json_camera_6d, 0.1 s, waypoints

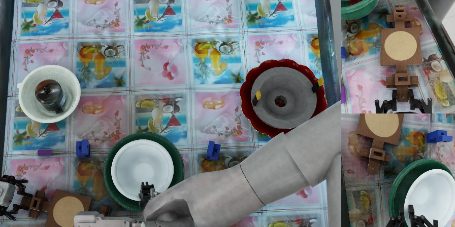R -58 185 990, -22 -6 97, -3 -100 -7, 9. L -335 200 1054, 60 36 71, -22 93 -29, 22. Camera 1089, 0 -30 -95
{"right": {"position": [-0.058, 0.185, 0.990], "rotation": [-0.974, 0.047, -0.220, -0.032, -0.997, -0.072], "gripper": 0.009}, "left": {"position": [-0.335, 0.200, 1.054], "rotation": [0.769, -0.014, -0.639, -0.222, 0.931, -0.288], "gripper": 0.022}}

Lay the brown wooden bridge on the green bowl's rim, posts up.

{"right": {"position": [-0.059, 0.183, 0.990], "rotation": [-0.973, 0.048, -0.224, -0.030, -0.996, -0.081], "gripper": 0.000}, "left": {"position": [-0.334, 0.200, 1.055], "rotation": [0.770, -0.015, -0.638, -0.223, 0.931, -0.291], "gripper": 0.000}}
